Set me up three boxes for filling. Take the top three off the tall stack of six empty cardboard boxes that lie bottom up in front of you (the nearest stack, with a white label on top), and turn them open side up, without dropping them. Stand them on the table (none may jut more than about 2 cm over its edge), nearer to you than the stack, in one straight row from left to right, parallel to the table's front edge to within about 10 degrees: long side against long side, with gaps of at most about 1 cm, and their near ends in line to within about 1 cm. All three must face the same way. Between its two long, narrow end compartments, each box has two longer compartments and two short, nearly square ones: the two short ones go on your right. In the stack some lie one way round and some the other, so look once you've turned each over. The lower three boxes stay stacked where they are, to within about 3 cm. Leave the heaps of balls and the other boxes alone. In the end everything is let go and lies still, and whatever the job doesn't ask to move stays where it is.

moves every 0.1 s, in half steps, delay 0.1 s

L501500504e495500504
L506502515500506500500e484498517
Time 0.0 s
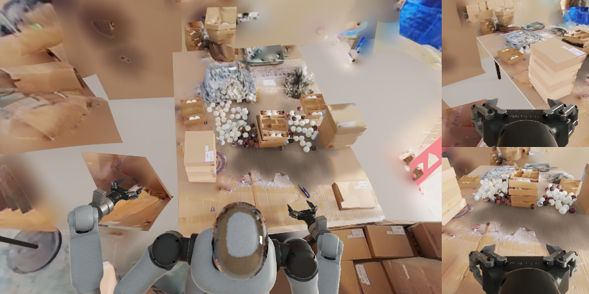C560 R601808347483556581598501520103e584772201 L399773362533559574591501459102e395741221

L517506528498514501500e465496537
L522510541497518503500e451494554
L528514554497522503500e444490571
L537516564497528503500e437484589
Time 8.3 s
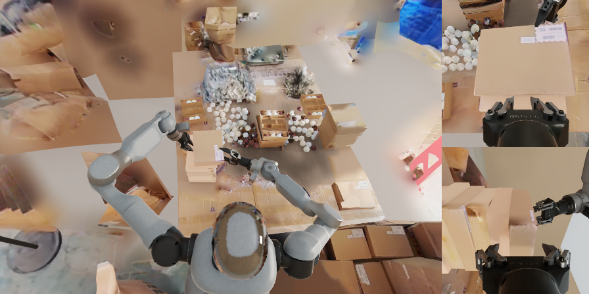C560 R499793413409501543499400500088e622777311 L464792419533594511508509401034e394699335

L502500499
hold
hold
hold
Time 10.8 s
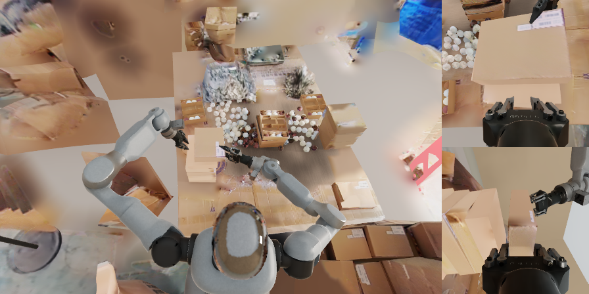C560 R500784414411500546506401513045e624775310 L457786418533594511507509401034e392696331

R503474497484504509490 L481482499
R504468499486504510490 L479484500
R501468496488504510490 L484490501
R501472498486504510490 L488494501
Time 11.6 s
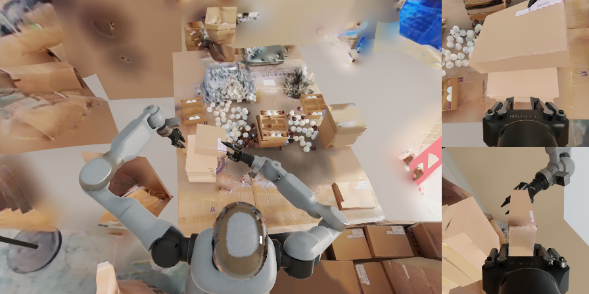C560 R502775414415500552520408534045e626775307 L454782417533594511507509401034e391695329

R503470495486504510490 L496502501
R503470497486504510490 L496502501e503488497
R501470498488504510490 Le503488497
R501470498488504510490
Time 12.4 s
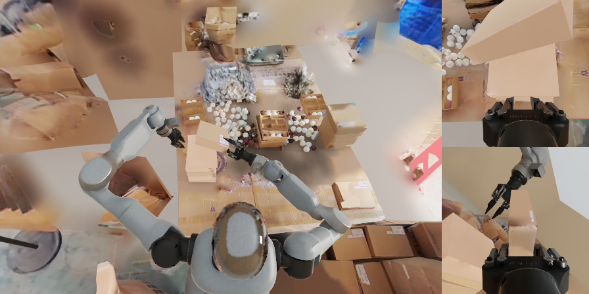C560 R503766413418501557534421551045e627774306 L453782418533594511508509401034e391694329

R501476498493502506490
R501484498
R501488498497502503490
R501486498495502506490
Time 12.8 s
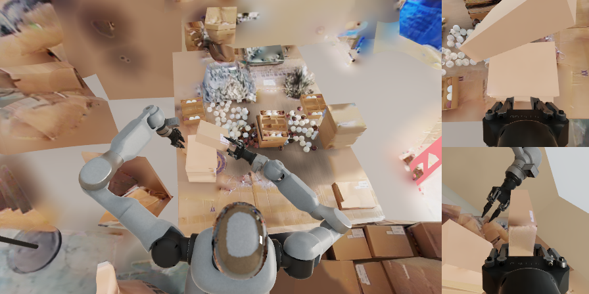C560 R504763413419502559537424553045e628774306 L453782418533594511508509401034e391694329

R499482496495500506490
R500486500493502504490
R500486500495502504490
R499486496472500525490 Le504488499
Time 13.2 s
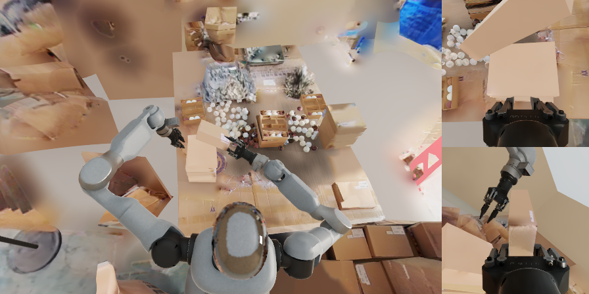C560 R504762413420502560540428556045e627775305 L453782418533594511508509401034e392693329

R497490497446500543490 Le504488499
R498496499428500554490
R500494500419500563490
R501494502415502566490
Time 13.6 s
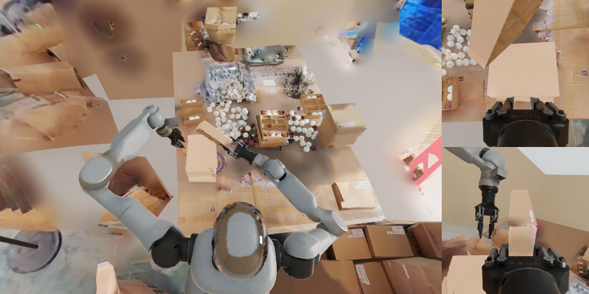C560 R503760413419502558557484580045e622781303 L454782418533594511507509401034e392692329

R501496502415502566490
R500494500417502566490
R503496503415502565490
R502494501415502566490e458534483
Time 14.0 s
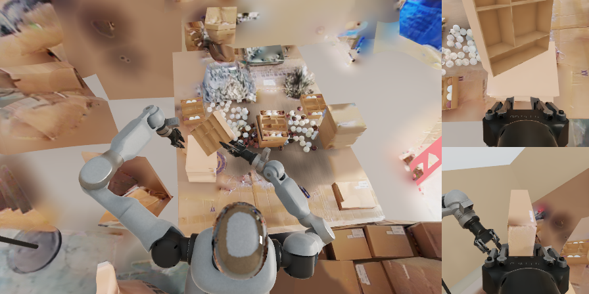C560 R503760413419501559547561564045e612792298 L453782418533594511508509401034e392692329

R502492501415502566490e471522486
R502500501426500555490
R500496500437500548490
R502496501452502537490e494504495
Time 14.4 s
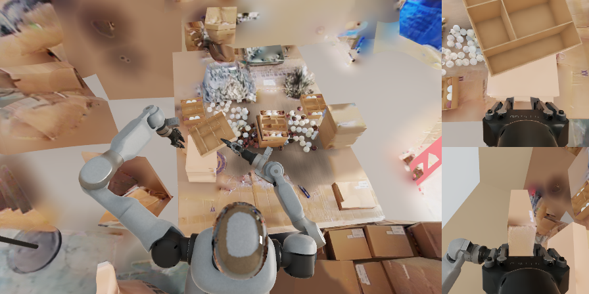C560 R504760413419500559512598516045e605797296 L453782418533594511508509401034e392692329

R502494501465502529490e510496499
R500498500483500513490
R498496499
R500496500
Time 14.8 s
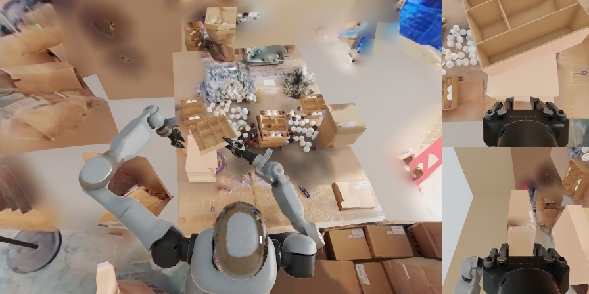C560 R504760414420499560499600501045e604797295 L453782418533594511508509401034e392692329

hold
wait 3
R518508499499506498490e513498486
R569536492498518492490e549488446
R625564478499532484490e590470401
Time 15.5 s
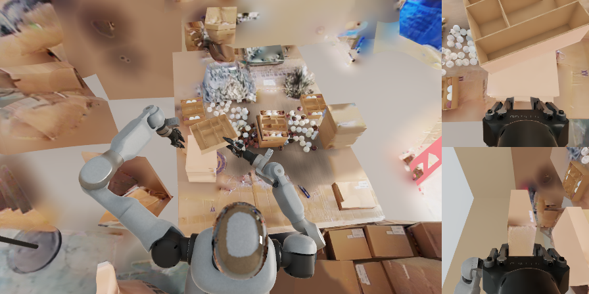C560 R510762413423500564501600501045e610795289 L453782418533594511508509401034e392692329

R648572459502536477490e612446376
R630556437505530476490e610426378
R595532435508522477490e592420402
R550514450506510484490e557440439
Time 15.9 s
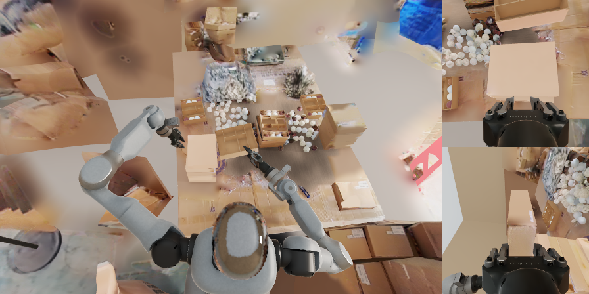C560 R537773404441508580517598503045e627786271 L453782418533594511508509401034e392692329

R516504475502502493490e524474476
R504502493
hold
hold
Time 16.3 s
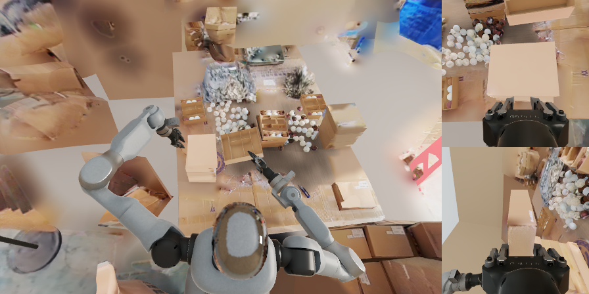C560 R539773401442509581520598503045e632780265 L453782418533594511508509401034e393692330

hold
L514494504505510503500e506494507
L553476518516532512500e530480525
L610456528528560525500e562464549
L670442525536586531500e592454567
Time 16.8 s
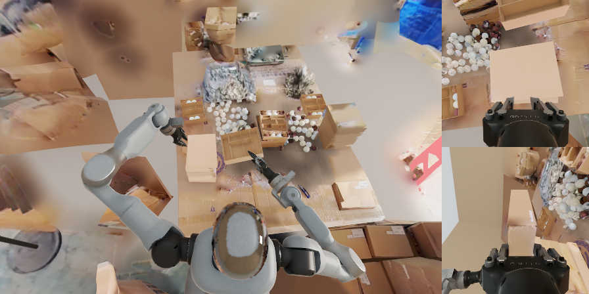C560 R539773401442509581520598503045e632780265 L468776423525595516475523406034e403687336

L708442506539602534500e614452571
L724450482538608539500e627456565
L726460459536606537500e633464557
L705472440530594531500e622474541
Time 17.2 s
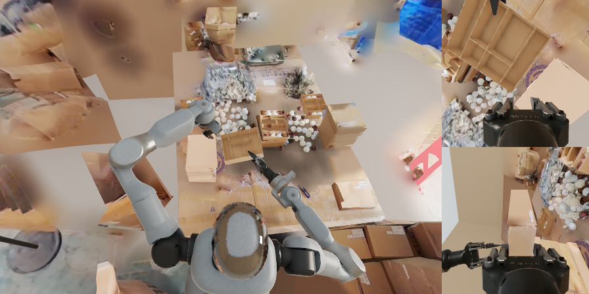C560 R539773401442509581520598503045e632780265 L508766421516595527417528452034e422679347

L658484441522574525500e597484526
L596492459513544515500e561492516
L536498481506516505500e523498506
hold
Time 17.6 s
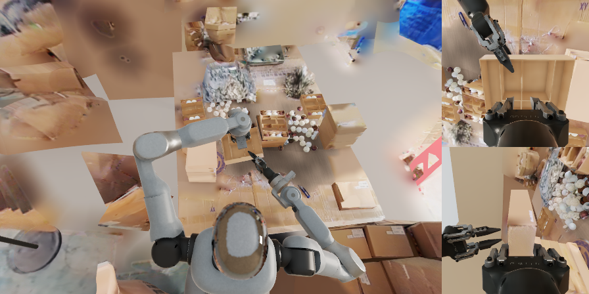C560 R539773401442509581520598503045e632780265 L531764412515594532403520488034e438676351

hold
hold
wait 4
L501508502
L503518503
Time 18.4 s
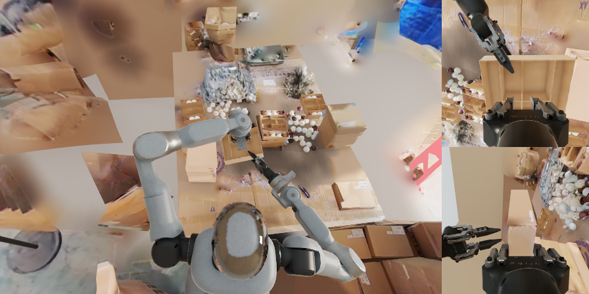C560 R539773401442509581520598503045e632780265 L530764412516593532403520488034e438676352

L502524501
L504524501
L506524500
L504524501
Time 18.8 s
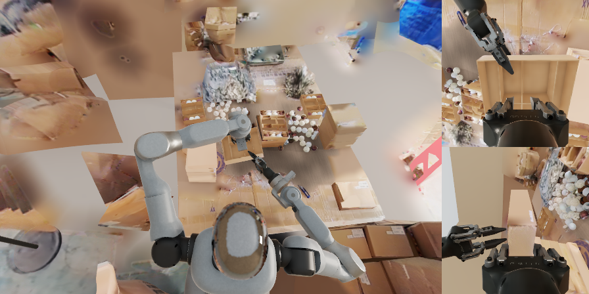C560 R539773401442509581520598503045e632780265 L531769413516593532403521487034e438678353

L502522501
L504522501
L504522501
L504520501e505520511
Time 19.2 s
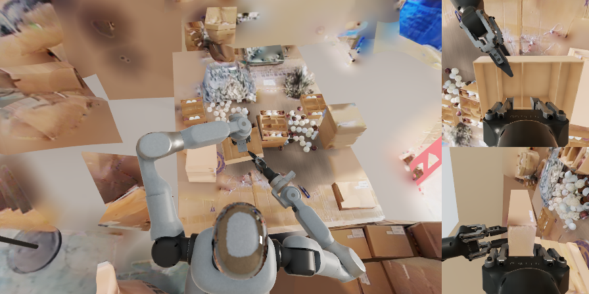C560 R539773401442509581520598503045e632780265 L532773414515593532403520488034e439680354

L502516499e503518512
L504508499
L502504501
L502508501
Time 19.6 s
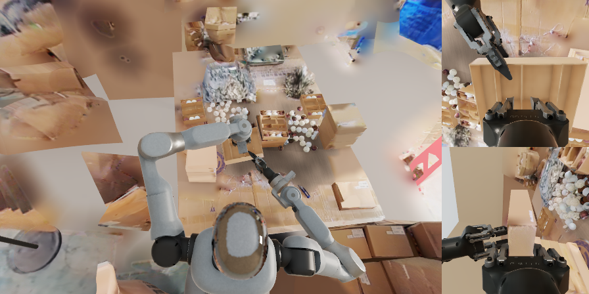C560 R539773401442509581520598503045e632780265 L532775414515593532403520487034e440682355

L502510501
L502510501499498502500
L502508499
L502504499e500512506
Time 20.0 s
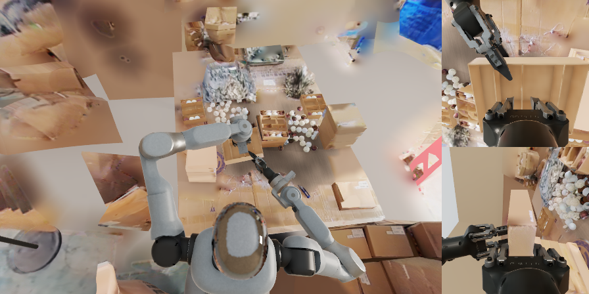C560 R539773401442509581520598503045e632780265 L533776414514594532403520487034e440683356

Le493512504
L502500499499500498465
L501498502500500500465
L500500500500500500477
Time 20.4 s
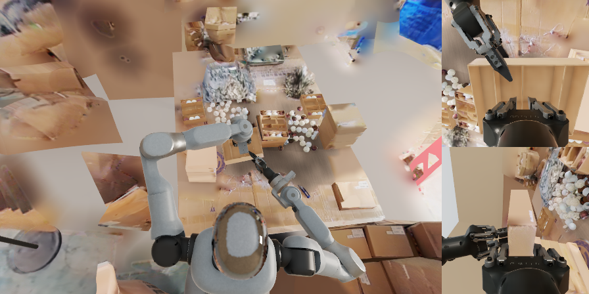C560 R539773401442509581520598503045e632780265 L532777414514594532403519487003e440684356

hold
hold
hold
hold
R500500500500500500540
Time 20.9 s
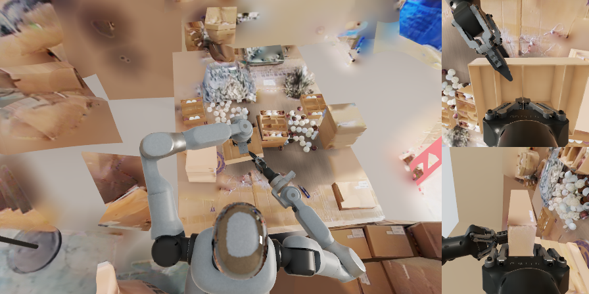C560 R539773401442509581520598503045e632780265 L532777414514594532403520487002e440684356

R500500500500500500540
R500500500500500500539
R500500500499500498520
R500500500499500498506
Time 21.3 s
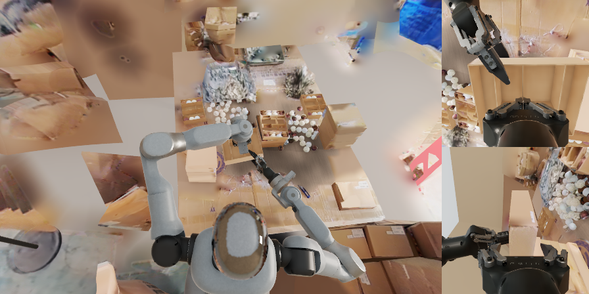C560 R539773401442509581521598503087e632780265 L532777414514594532403519487002e440684356

hold
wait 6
R522500496e505494482
R568494482501502502500e518472447
R597490468e528450423
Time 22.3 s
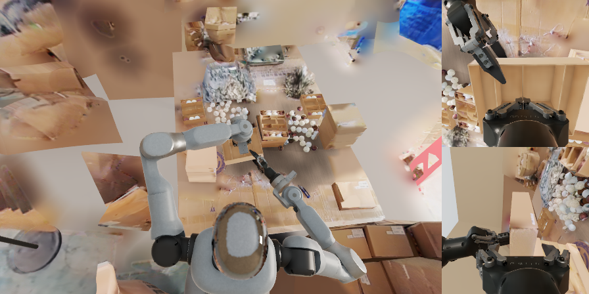C560 R545772400442508581520598504087e634777262 L532777414514594532403519487002e440684356

R578492469498500499500e523454437
R535496484e511478472
R507498496
R497502497
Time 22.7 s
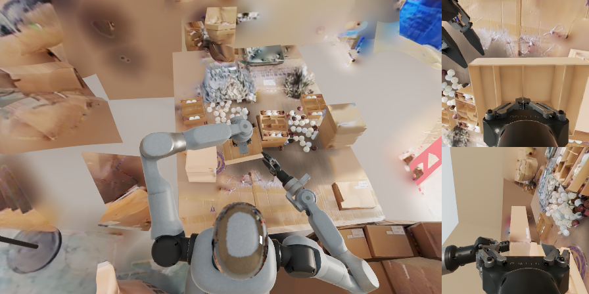C560 R555770396443510581521598503087e637772253 L532777414514594532403519487002e440684356

R497502497
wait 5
L499500502502502499499e496500499
L493498510506504500499e491498496
L483498520511506501499e484496494
L475496528518512503499e474492489
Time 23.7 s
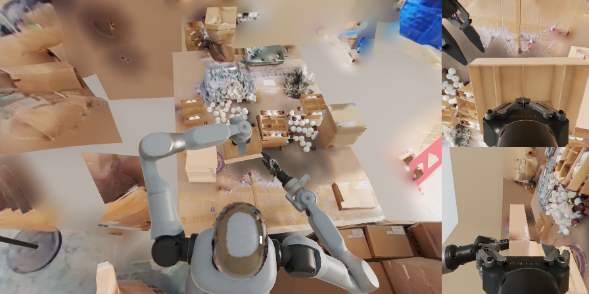C560 R554771396442510581521598503087e637772253 L530776417516591538402520491002e437684355

L467496530522516504499e464492485
L466494527524520503499e460490483
L465494523524524505499e454490478
L467494514524528505499e449490475
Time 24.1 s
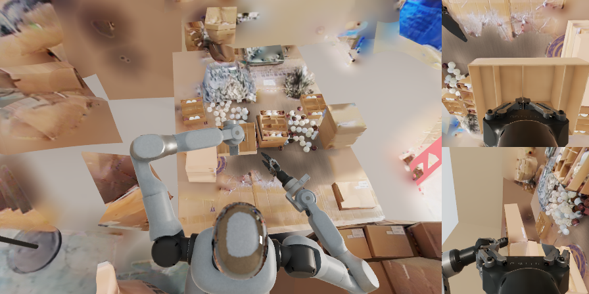C560 R554771396442510581521598503087e637772253 L525774424519584550402518507002e430682352

L471496500524534505499e444492473
L473498485525538507498e440492467
L480502466523540508498e442494465
L487508448519542507499e441498463
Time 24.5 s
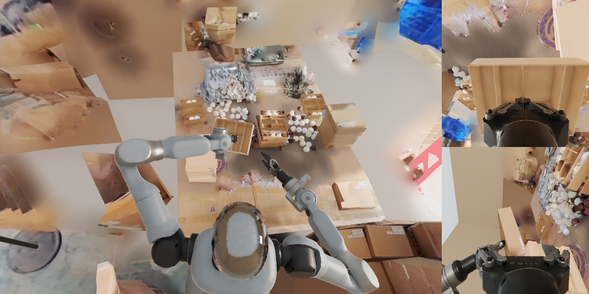C560 R554771396442510581521598503087e637772253 L520771423533573560408509539002e417681345

L494514431514544506499e443500461
L496520414512546507499e443502461
L499524398510546507499e444504458
L502526385508546506499e448508459
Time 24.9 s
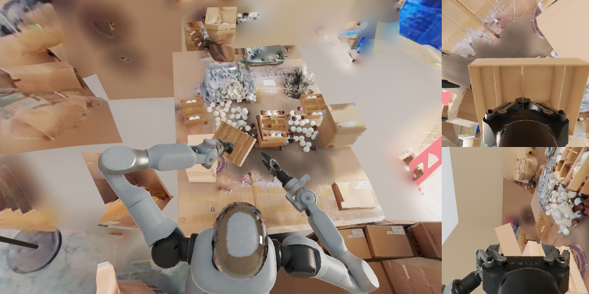C560 R554771396442510581521598503087e637772253 L519773409547569555423500564002e407682338

L506526377506546507499e450510458
L503528374504544505499e455512461
L505526374504542505499e460512462
L503524380502536506499e463514467
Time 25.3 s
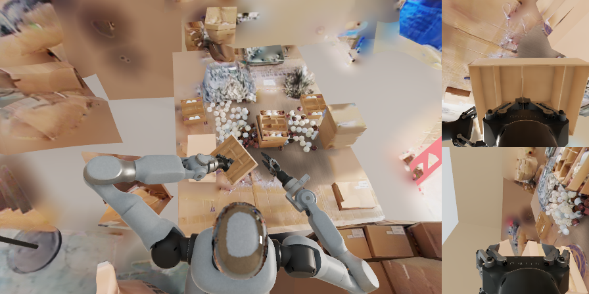C560 R554771396442510581521598503087e637772253 L520778385560568541448494585002e397684330

L503520389501532504499e468512470
L501516402501528502499e473510472
L499514419499524502499e479510477
L499510440499518502499e485508484
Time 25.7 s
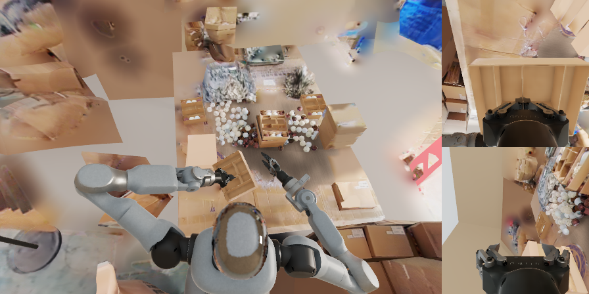C560 R554771396442510581521598503087e637772253 L521781365566569529467492594002e392686325

L499506467501508502499e491504490
L497504484e497502497
L498502494
hold
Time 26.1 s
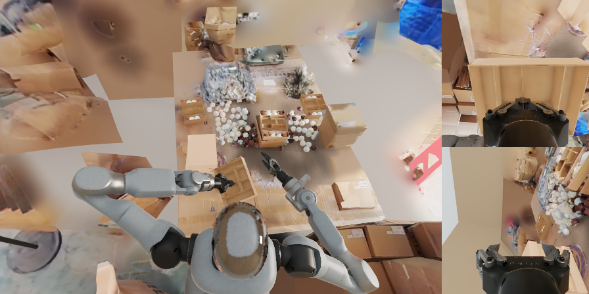C560 R554771396442510581521598503087e637772253 L521781361567569526471492595002e390687323

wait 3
L487522500499500504499e501504502
L460574499495500512499e504510515
L424638491488502524499e513518530
L388686472485504536499e519526542
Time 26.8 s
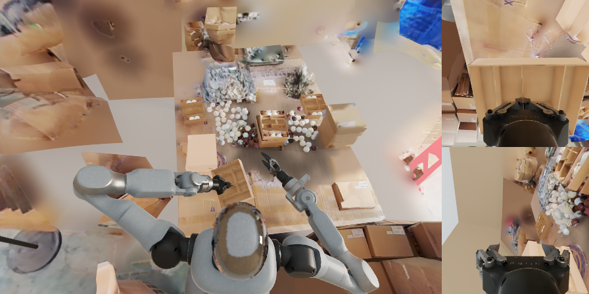C560 R554771396442510581521598503087e637772253 L514795360561576524473492596002e392689326

L358710448483508542499e520532546
L343706419481512543499e522538546
L345678406482514539499e521536542
L367634410484514532499e516532533
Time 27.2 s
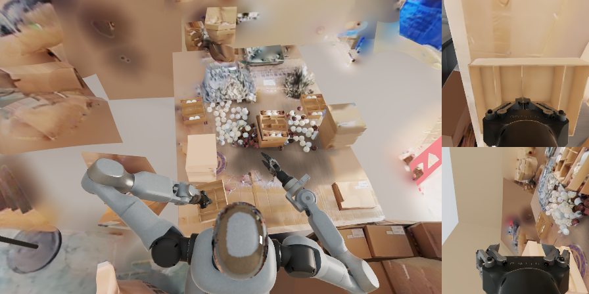C560 R554771396442510581521598503087e637772253 L480839344535593509485497599002e395696335

L414578440489508520499e510520520
L464530475494502508499e504508507
L493506496
hold
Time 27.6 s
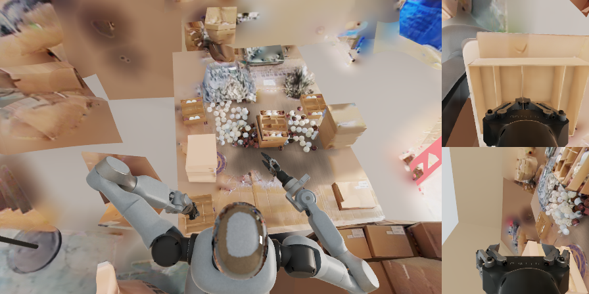C560 R554771396442510581521598503087e637772253 L473845338530595504487500599002e397699338

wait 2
L500510500
L500516500500502500499
L501512502
L503508503
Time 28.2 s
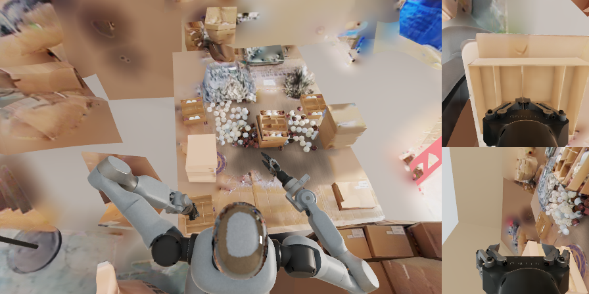C560 R554771396442510581521598503087e637772253 L472848338529596504488500599002e397700339

L503510503
L502510501
L501508502
L502508501
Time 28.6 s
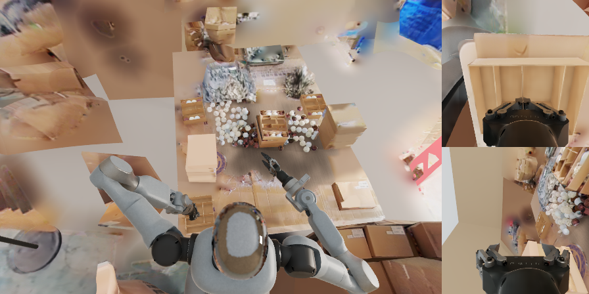C560 R554771396442510581521598503087e637772253 L472849338529596504488500599002e398702340

L502510501
L502506501502502499533
L501502502502502499533
L500500500500500500525
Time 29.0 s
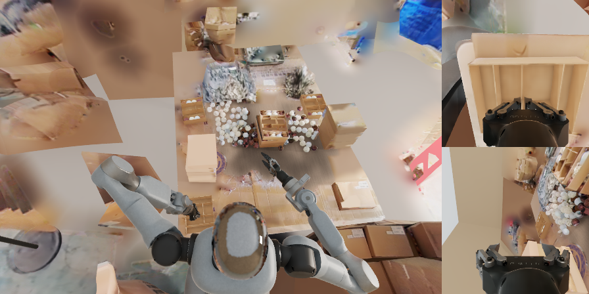C560 R554771396442510581521598503087e637772253 L473851339530595505489499599025e398703341

L499500498500498500508
hold
hold
hold
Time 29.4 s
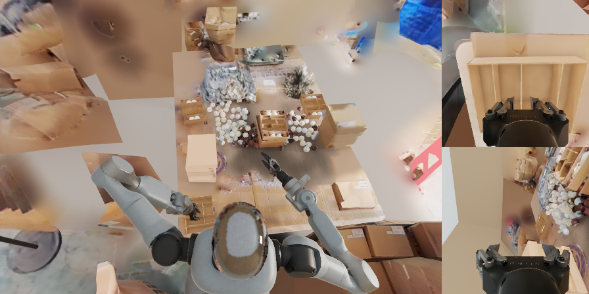C560 R554771396442510581521598503087e637772253 L473851339530595505488499599033e398703341

hold
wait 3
L496496499e496494495
L483482499e483478476
L473464493501500496500e464462448
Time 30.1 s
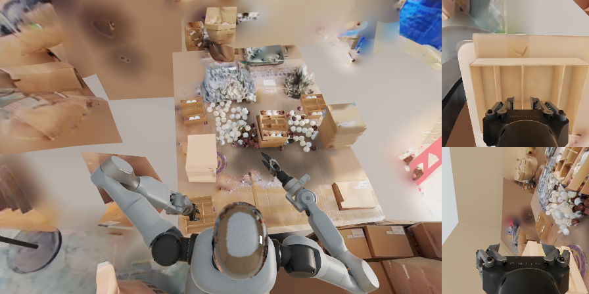C560 R554771396442510581521598503087e637772253 L471849338530595505488499599033e396701337

L473450485502498491500e450456423
L487444470498498486500e445464410
L508444464497500482500e448476407
L523448466499500482500e454490415
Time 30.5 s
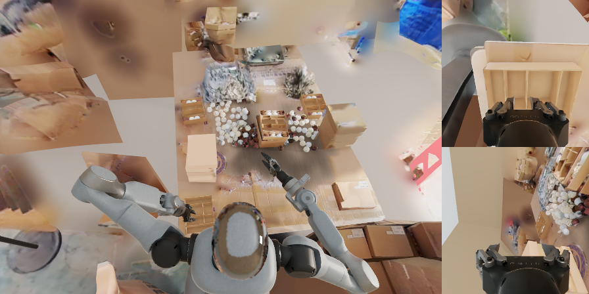C560 R554771396442510581521598503087e637772253 L468838332539592504487501599033e386695321

L530458468501502483500e466500433
L527472478500502487500e480502460
L514488490e493502483
L504496501
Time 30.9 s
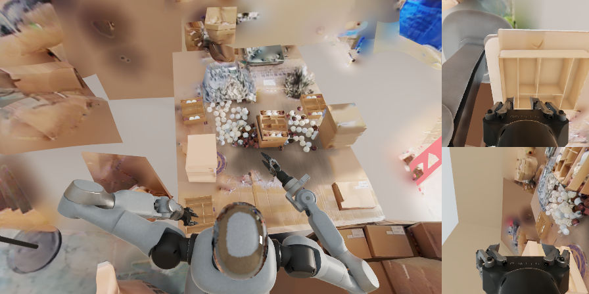C560 R554771396442510581521598503087e637772253 L472833328545589504488502599033e381694312

hold
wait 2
L487504512501502504500e503496503
L455514544501504512500e512486513
L411522595505506526500e525472528
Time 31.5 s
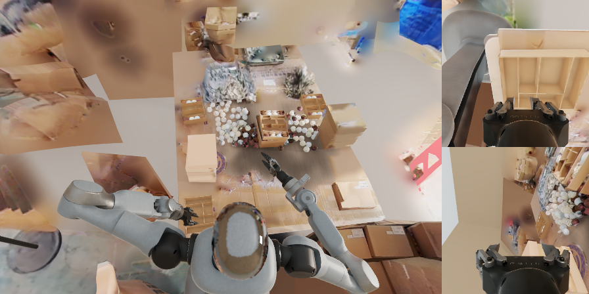C560 R554771396442510581521598503087e637772253 L469834331543590502490502599033e383692314

L376518647509506537500e538460543
L367494687510506541500e551454552
L378462719512504540500e560452555
L407428738514500535500e567454558
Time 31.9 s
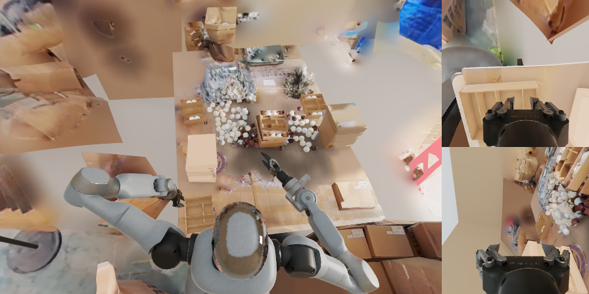C560 R554771396442510581521598503087e637772253 L445833364517598505495496600033e392684323

L448398736515496529500e573458558
L489380718515496523500e575464555
L525376686513496515500e570470548
L545388647510494507500e562478540
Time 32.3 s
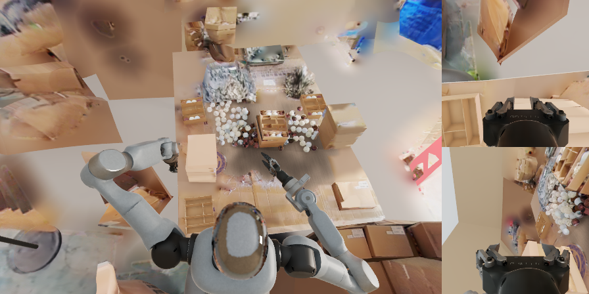C560 R554771396442510581521598503087e637772253 L441811405501599513495487599033e405677333

L550412606509496502500e548486530
L534446561e530492516
L514478525e512498507
L502496506
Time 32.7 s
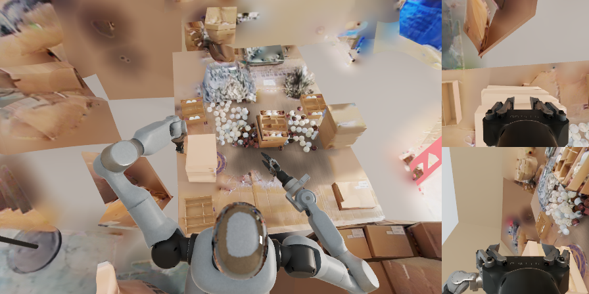C560 R554771396442510581521598503087e637772253 L448798419500599516493484598033e413674338

hold
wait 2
R499502502501500502500e499502502
R492508509500498506500e496508509
R484518515498494509500e494516523
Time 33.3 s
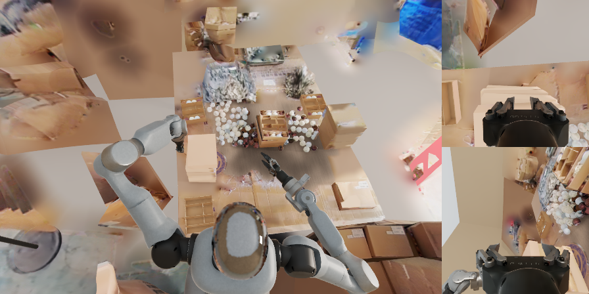C560 R554771396442508581518598503087e636773255 L448798419500599516493484598033e413674338

R471524523498492513500e492520536
R460530528498490515500e489524547
R447538532497488518500e488526560
R435542536497484518500e485526571
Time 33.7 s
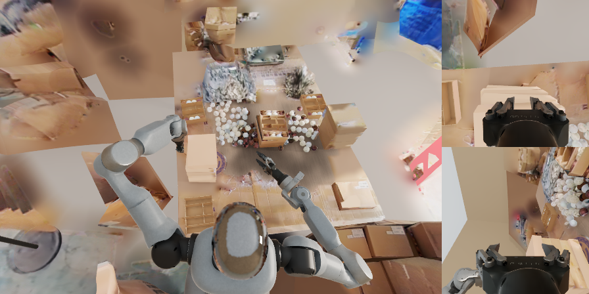C560 R545776401435502576507600503087e634777263 L448798419500599516493484598033e413674338

R422546533497482518500e484524582
R416548533496480516500e483518590
R408550529495476512500e481510597
R408550529496476509500e480502604
